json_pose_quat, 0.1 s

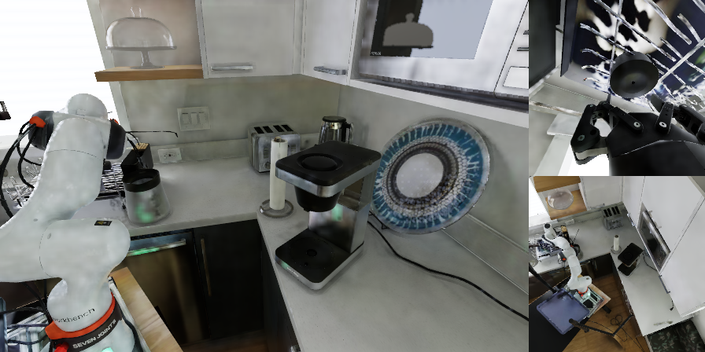R 234 826 127, 2 38 -92, -100 4 0, 87. Camera 26 -571 601, 61 66 -44, 72 -69 -2
{"arm": {"position": [0.234, 0.826, 0.127], "rotation": [0.141, -0.680, 0.707, 0.133], "gripper": 0.087}}

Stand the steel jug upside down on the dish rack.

{"arm": {"position": [0.232, 0.804, 0.168], "rotation": [0.132, -0.690, 0.699, 0.134]}}
